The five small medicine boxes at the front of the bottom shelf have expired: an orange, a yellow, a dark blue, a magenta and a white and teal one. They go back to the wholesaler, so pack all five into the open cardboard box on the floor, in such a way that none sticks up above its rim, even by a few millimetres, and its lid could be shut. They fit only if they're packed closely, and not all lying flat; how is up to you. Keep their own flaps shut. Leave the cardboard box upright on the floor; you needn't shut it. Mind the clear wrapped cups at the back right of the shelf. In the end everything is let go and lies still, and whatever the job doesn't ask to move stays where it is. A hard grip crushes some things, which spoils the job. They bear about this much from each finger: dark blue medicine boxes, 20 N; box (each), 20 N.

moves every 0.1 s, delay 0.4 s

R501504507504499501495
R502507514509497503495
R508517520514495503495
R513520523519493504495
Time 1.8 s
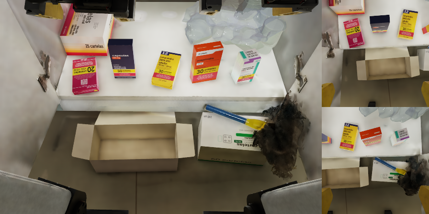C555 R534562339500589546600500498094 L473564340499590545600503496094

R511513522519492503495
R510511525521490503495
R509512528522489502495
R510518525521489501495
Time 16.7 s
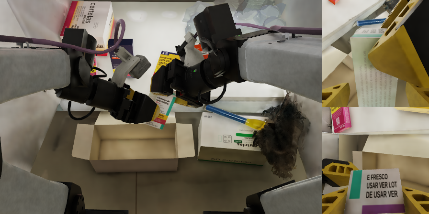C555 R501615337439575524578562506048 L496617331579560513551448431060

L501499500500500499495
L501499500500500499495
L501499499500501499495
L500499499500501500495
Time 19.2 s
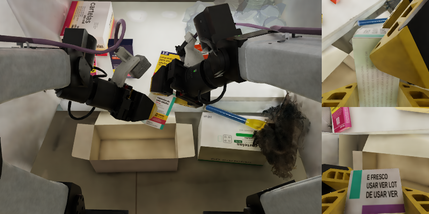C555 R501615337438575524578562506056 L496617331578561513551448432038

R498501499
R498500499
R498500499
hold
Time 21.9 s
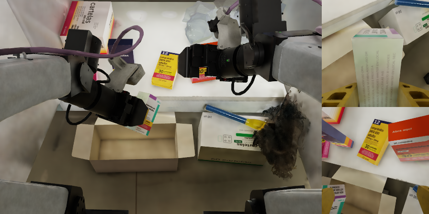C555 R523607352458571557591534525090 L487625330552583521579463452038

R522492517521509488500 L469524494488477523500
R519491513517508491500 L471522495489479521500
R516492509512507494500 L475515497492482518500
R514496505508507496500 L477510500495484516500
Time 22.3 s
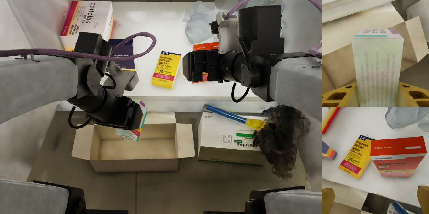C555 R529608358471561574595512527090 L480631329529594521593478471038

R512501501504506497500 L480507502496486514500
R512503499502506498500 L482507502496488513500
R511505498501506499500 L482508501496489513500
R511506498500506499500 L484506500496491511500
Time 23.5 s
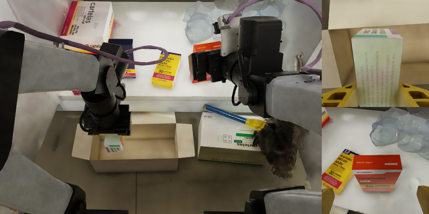C555 R532607361480551584597500523090 L471640327499599510600501499038

L492501499499498505500
L494500499499498504500
L497500499
hold
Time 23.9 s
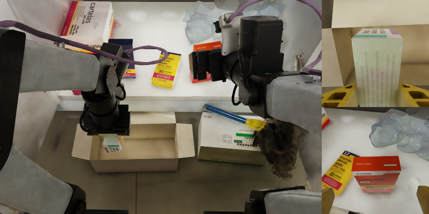C555 R533606361481551584598501522090 L470640327496599510600504501038

hold
hold
hold
hold
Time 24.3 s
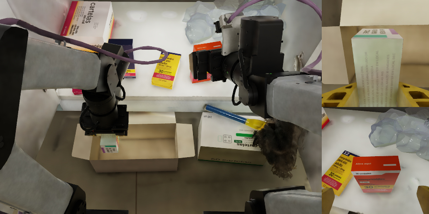C555 R533606361481551584598501522090 L469640327492599509600507503038

R499502505501500500500 L501502500
R498503510502500500500 L500504500
R495511519 L500509501
R493521525500501500500 L501512502
R492523529 L501518503
R491516531501500500500 L500522502
R490502530504499500500 L500529501
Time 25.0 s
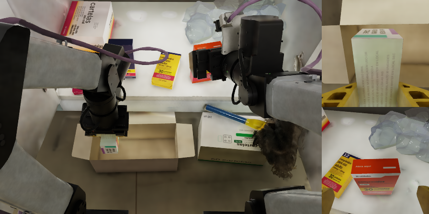C555 R533606362481549585598500522090 L469640327492599508600508503038

R490494527506499501500 L500533502
R491492519505499501500 L500535501
R493494513503499501500 L500532502
R494496509 L500525503503500498500
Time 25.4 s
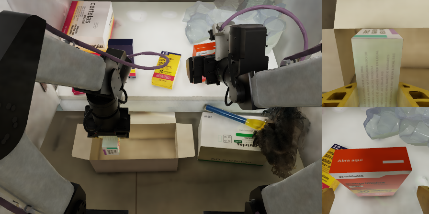C555 R532618369483555582598501520090 L469646328492599507600508503038

R494497508 L501521503503500498500
R494498507 L501518502
R494498507 L500516499501500499500
R495498506 L499514497
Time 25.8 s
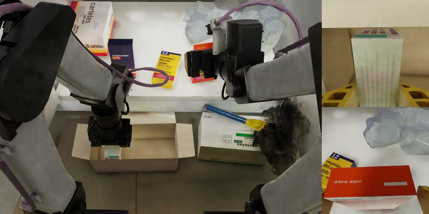C555 R531616372482552584598501520090 L469655327491599505600509503038

R497499504 L499512497
L499510496
L499510495
L499510495
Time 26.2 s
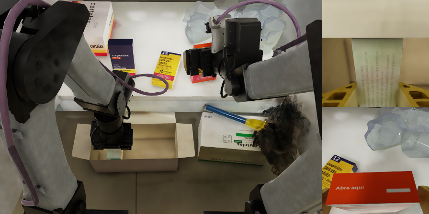C555 R530616373481551584598501521090 L469661327491599506600508503038

L498511495
L498509494
L498506494
L499503495
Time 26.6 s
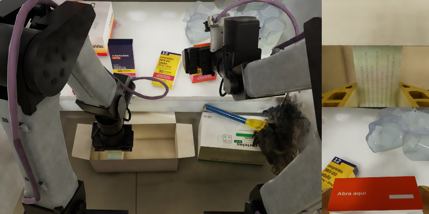C555 R530616374481551584598501521090 L469663328492599507600508503038

L499503495
L498503495
L498503494
L499502495
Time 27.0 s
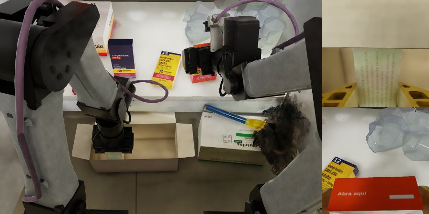C555 R530616374481551584598501521090 L469665327492599507600508503038

L500502496
L500501498
hold
hold
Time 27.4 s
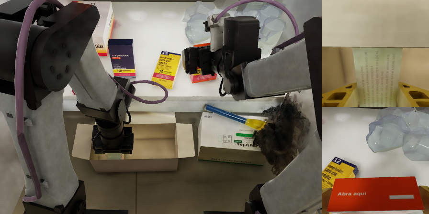C555 R530616374481551584598501521090 L469665327492599507600508503038

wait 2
R500500499500500500495 L500500499499501500512
R500500499500500500495 L500500499499501500512
R500500499500500500495 L500500500499500500508
R500500500500500500495
R500500499500500500495
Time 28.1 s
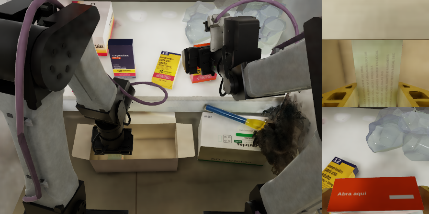C555 R530616374481551584598501521089 L469665326492599507600508503041

R500500499500500500495
R500500499500500500495
R500500499500500500495 L500499502
R500500500500500500495 L500499502
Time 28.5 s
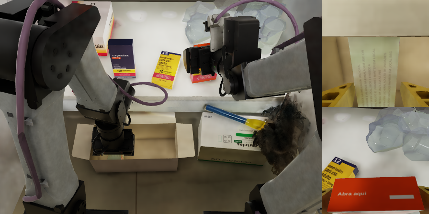C555 R530616374481551584598501521083 L469665326492600506600507503049

R500500500500500500495 L500499502
R500500500500500500495 L500500501
R500500499500500500495
hold
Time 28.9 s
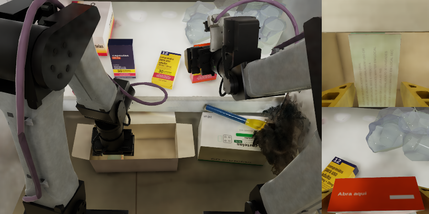C555 R530616374481551584598501521076 L469665326492600506600508503049

hold
hold
hold
hold
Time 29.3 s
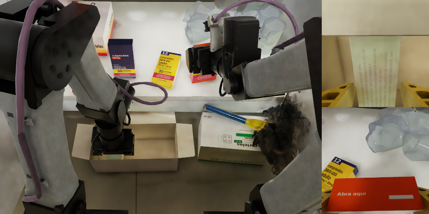C555 R530616374481551584598501521071 L469665326492600506600508503049

hold
L501497502
L501495503
L502487503
L502479502
L503465501
L503456500
L502462498
L501466493
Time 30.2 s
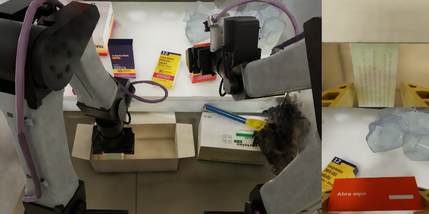C555 R530616374481551584598501521071 L469664327492600505600508503049

L500472489496500501500
L501473489497500501500
L502474494
L502478495
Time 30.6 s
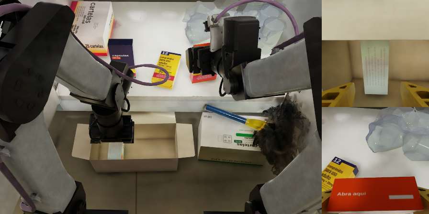C555 R530616374481551584598501521071 L470653329493599509600507503049

L501483496
L501485496
L502486498
L502485499
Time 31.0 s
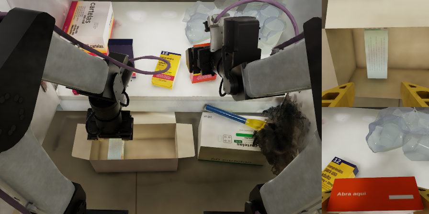C555 R530616374481551584598501521071 L470646327493599507600507503049

L503484501
L502484500
L502486501
L502490500
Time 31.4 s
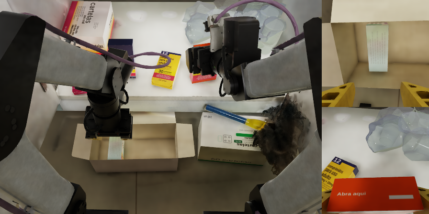C555 R530616374481551584598501521071 L470643326492600505600508502049

L502492500
L502493501
L502493502
L502493503
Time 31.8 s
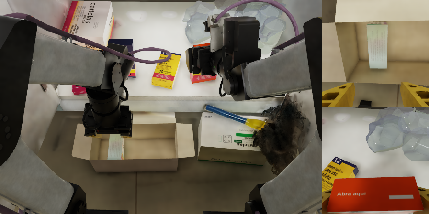C555 R530616374481551584598501521071 L470640326492600505600508502049

L502494503
L501497502
hold
hold
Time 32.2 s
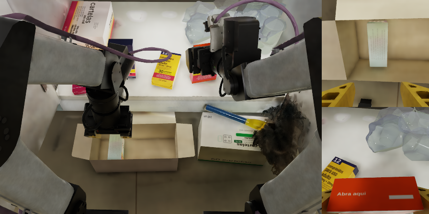C555 R530616374481551584598501521071 L470640326492600505600508503049

hold
R500494498 L501498500501502499500
R500488497 L501496500502504497500
R498482493497500503500 L503492501504509493500
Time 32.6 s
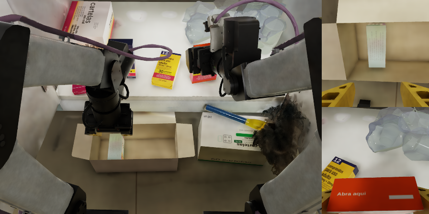C555 R530616374481551584598501521071 L470638327493600506600507503049

R496478491495500506500 L505489501506513489500
R492484489491501511500 L507489499507518486500
R488489489489500516500 L509489498507520484500
R484497487485499519500 L511489499508523483500
R483501486483499521500 L513488500509524483500
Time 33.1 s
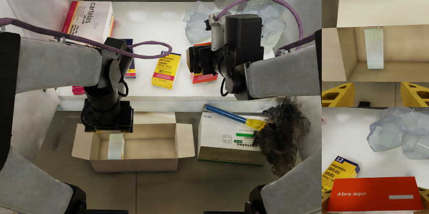C555 R530613371481552583598502521071 L471636328496599511600504500049

R480499483483499522500 L514488501509525482500
R478497480484500522500 L515487501510525482500
R474496474485500522500 L515488501510525482500
R469496469486499522500 L516487500511525482500
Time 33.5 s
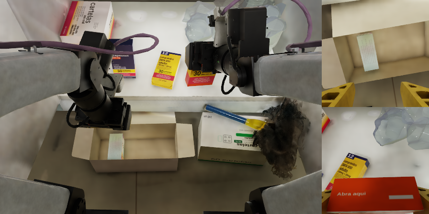C555 R527611366474560576597519518071 L472630328513597519598490484049

R473498474489499518500 L515490499508520485500
R474504470487499516500 L515489498508519485500
R473507468486500516500 L515488499509519485500
R474507469487500515500 L513487500509518486500
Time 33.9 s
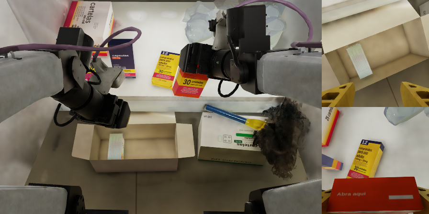C555 R521610359463563568591540513071 L474625329532592523591478465049

R474505468487500515500 L513485502510519485500
R476503471488501515500 L514483503510519484500
R479503475490501513500 L513484503509517485500
R482503479491500511500 L514483502510519484500
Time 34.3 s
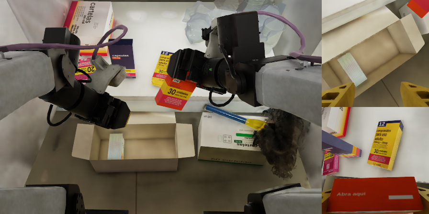C555 R512612349453565560584554508071 L476623329545586523582471451049

R485502484492500510500 L514482502511520482500
R489500490495500507500 L514480502512521480500
R493499495497500505500 L514480502512521480500
R496498499499500503500 L514481500511518482500
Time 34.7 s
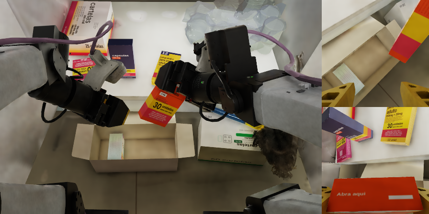C555 R507613341447564555578563502071 L477620329555580522572467440049

R497498500 L513483499509516484500
R497498500 L512484499509514485500
R497498500 L510484500508513485500
R497499500 L509486499507510486500
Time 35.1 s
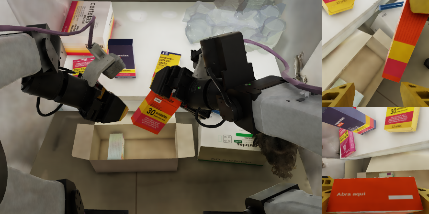C555 R504613338444564552574567498071 L479615331569571518557464426049

R498499500 L508487499506509487500
R498499501 L508488499505508487500
R499499501 L507490500504506489500
L505492500503503490500
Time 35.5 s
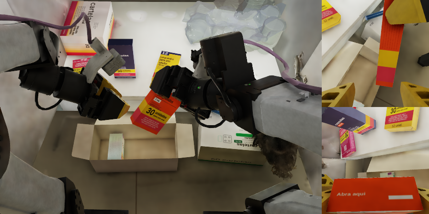C555 R504613338443564552574568497071 L481612331577563513543464417049

L505493499502501492500
L504494500501501493500
L504495500501500493500
L504495501501500493500
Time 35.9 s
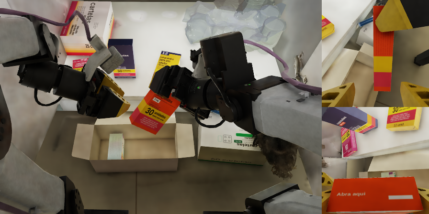C555 R503613338442563552573568498071 L482610331581558509534465413049

L503496501501500494500
L502497500500500496500
L501498500
hold
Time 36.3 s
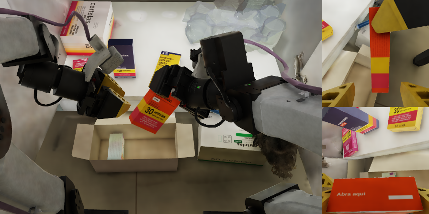C555 R503613338442563552573568498071 L483610331582556509533465412049

hold
hold
hold
L503502502
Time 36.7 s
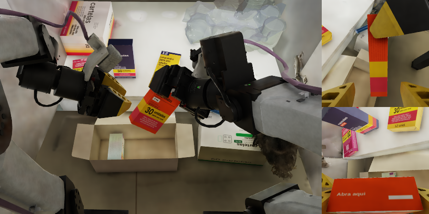C555 R503613338442563552573568498071 L483609331585553509532464412049

L507504503502500500500
L513507504
L518510504
L518509502
L515506503
L511504504502497500500
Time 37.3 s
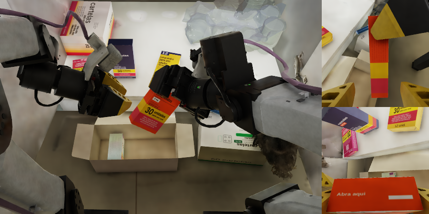C555 R503613338442563552573568498071 L484609331585552510532465412049

L511503504502498500500
L510504503
L509503502
L509503501
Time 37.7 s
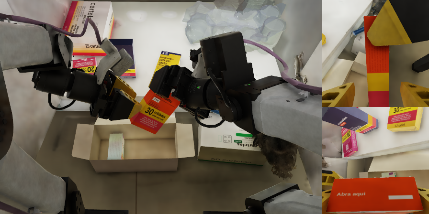C555 R503613338442563552573568498071 L489612331585552508531464412049

L509503501501498500500
L507502501
L504500501
L502499501
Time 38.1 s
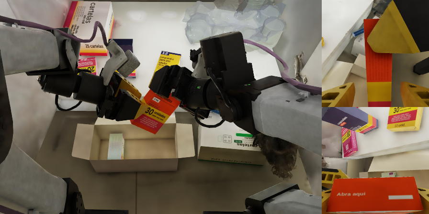C555 R503613338442563552573568498071 L491613332585552508531464412049

L502499500
L502499500
L502500499
hold
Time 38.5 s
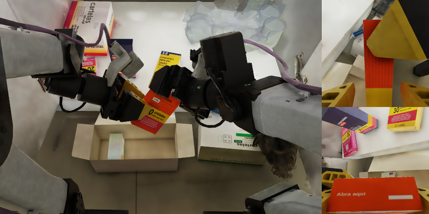C555 R503613338442563552573568498071 L493614332585552509532463413049

hold
hold
hold
hold
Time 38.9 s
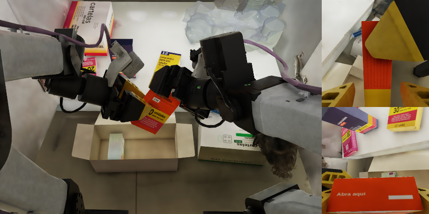C555 R503613338442563552573568498071 L493614332585552510532463413049

hold
hold
L500500500500501501495
L500500500500501501495
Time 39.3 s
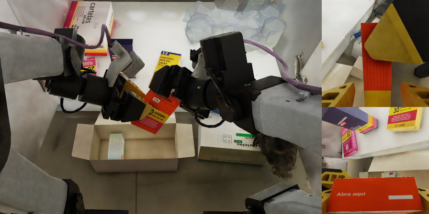C555 R503613338442563552573568498071 L494614332585552510533464413049

L499500500500500501495
L499500501500500501495
L499500501500500501495
L499500501500500501495
L499500501500500501495
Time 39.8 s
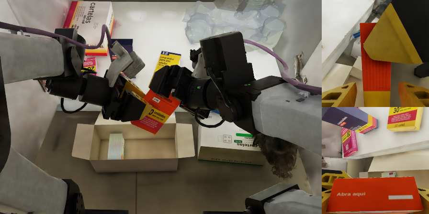C555 R503613338442563552573568498071 L494614332585552510532464412045

L499500501501500500495
L499499502501500500495
L500499502501500500495
L500499501501500500495
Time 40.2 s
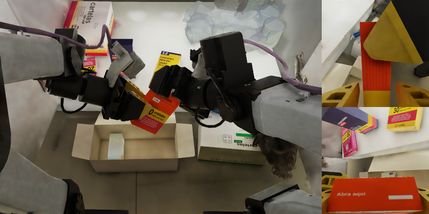C555 R503613338442563552573568498071 L494614332585552510533464413037

L500499501501500500495
L500499501501500500495
L500500501501500500495
hold
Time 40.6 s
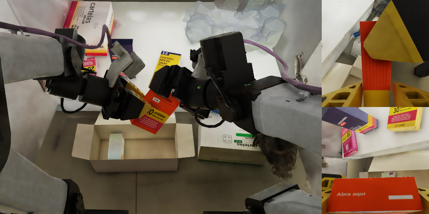C555 R503613338442563552573568498071 L494614332585552510533464413031

hold
hold
hold
hold
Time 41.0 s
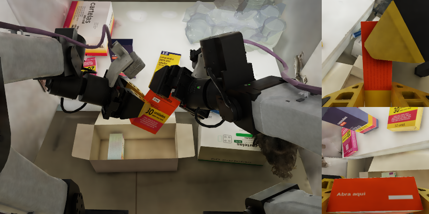C555 R503613338442563552573568499071 L493614332584553510533464413026

hold
hold
R500500500500500500518
R500500500500500500518
R500500500500500500512
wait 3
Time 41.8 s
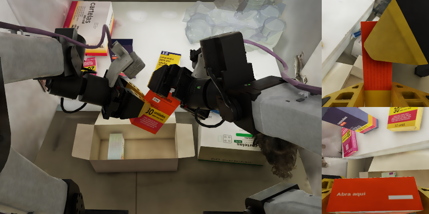C555 R503613338442563552573568499087 L493614332584553510533464413026

R501499500
R501498499
R508492493
R514486488500499499500
R523481483499496497500
R527481479499492494500
R529487481497486490500 L499503499499502503500
R528492482496482486500 L499507498499504507500
